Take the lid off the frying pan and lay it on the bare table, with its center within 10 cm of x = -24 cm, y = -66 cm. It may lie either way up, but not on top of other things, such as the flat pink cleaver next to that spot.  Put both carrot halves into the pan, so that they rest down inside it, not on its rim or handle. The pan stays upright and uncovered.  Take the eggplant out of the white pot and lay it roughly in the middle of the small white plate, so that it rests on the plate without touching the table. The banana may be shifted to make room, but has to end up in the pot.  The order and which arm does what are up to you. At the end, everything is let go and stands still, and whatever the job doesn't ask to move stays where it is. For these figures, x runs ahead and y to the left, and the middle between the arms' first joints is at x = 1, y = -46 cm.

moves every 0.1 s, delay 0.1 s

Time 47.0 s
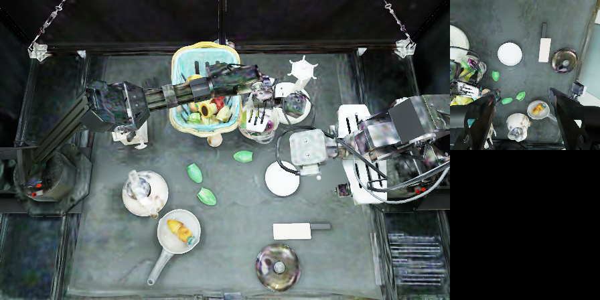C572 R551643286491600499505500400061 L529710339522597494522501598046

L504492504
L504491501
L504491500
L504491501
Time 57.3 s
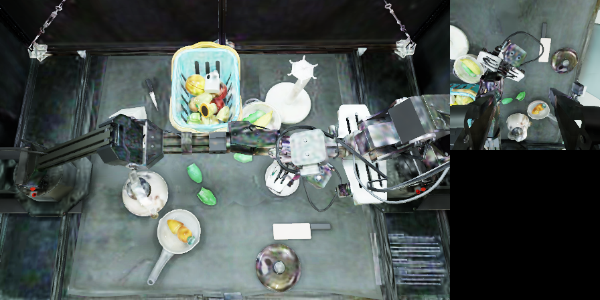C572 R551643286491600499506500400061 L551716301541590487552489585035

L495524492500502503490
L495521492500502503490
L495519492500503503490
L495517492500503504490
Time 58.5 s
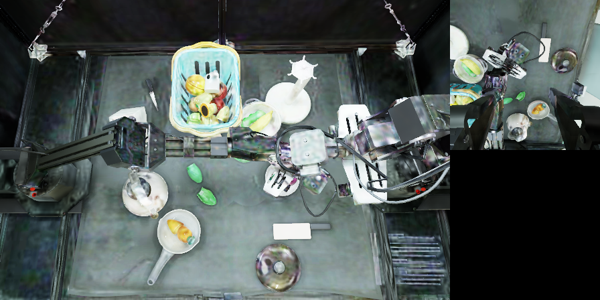C572 R551643286491600499506500400061 L550722299538591486554491584035

hold
L500499500500500500514
L500499500500500500511
L500499500500500500509
hold
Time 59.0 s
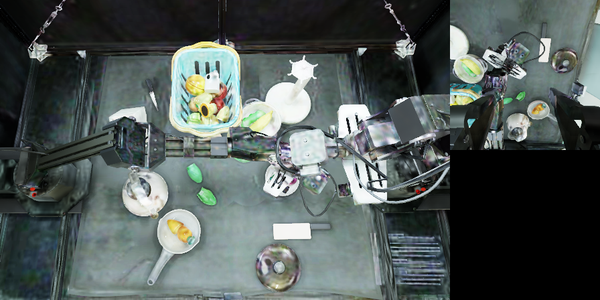C572 R551643286491600499506500400061 L549722299538591486554491584044

hold
hold
L500488500
L501477501
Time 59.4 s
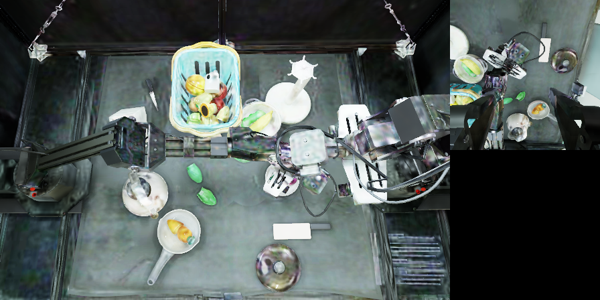C572 R551643286491600499506500400061 L549722299538592486554491584045

L496464500
L491454500
L478458501
L468468501
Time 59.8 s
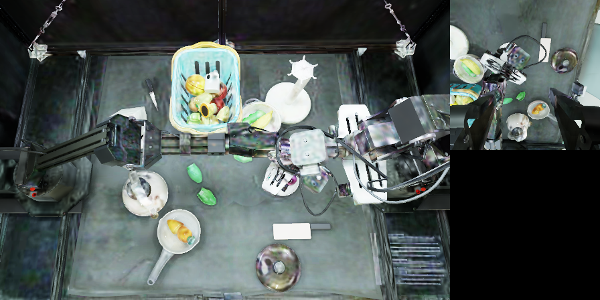C572 R551643286491600499506500400061 L546714299536592485555492583045

L461480500
L459487500
L473491500
L474491499
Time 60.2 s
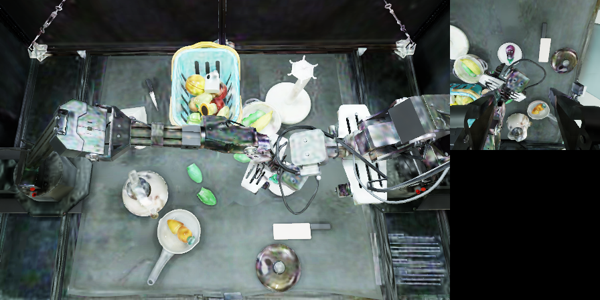C572 R551643286491600499506500400061 L534708299537592486554491584045

L467492499
L475492499
L474490499
L468490500
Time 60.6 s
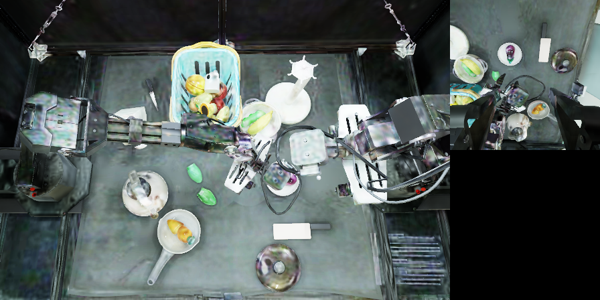C572 R551643286491600499506500400061 L524706298537592485554491584045

L476491500
L475489500
L469488500
L477489500
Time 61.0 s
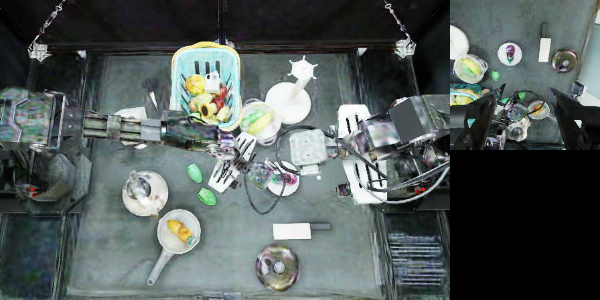C572 R551643286491600499506500400061 L514703298538591485554491584045

L477485500
L472483500
L470476500
L471475500
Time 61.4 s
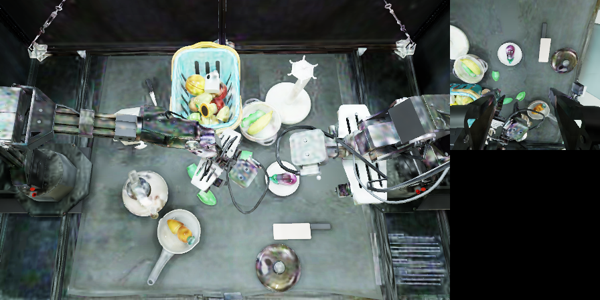C572 R551643286491600499506500400061 L505696298539591485554490584045

L482485500
L491496500
L496504500
L498504500
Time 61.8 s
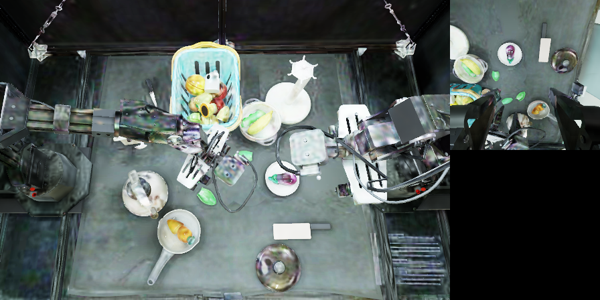C572 R551643286491600499506500400061 L500690297539591485555490583045

L498504500
L499503501
L499503500
L500502501
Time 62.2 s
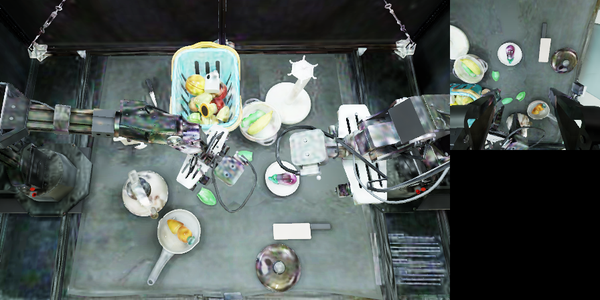C572 R551643286491600499506500400061 L500690297539591485554490583045

hold
hold
hold
hold
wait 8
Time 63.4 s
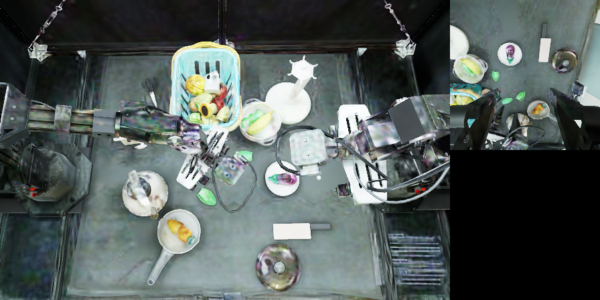C572 R551643286491600499506500400061 L499691297538591485554491584045

hold
hold
hold
hold
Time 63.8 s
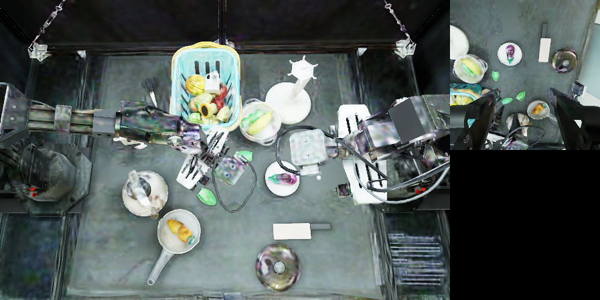C572 R551643286491600499506500400061 L499691297538591485554491584045

done
